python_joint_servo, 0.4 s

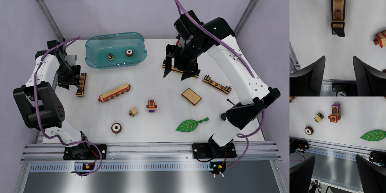R joints 33 96 117 -90 -6 38, 240 -98 297, 22 29 -93, -1 -95 -30, 73. L joints 13 94 75 -58 2 11, 303 381 119, 22 2 -97, 4 -100 -1, 51. Camera -165 17 872, 48 0 -88, -1 -100 -1
right.servo_j([0.579, 1.679, 2.040, -1.573, -0.113, 0.656])
right.gripper.move(0.073)
left.servo_j([0.228, 1.645, 1.317, -1.018, 0.027, 0.195])
left.gripper.move(0.051)

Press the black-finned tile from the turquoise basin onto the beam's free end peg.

right.gripper.move(0.074)
left.servo_j([0.241, 1.665, 1.255, -0.903, 0.049, 0.220])
left.gripper.move(0.052)
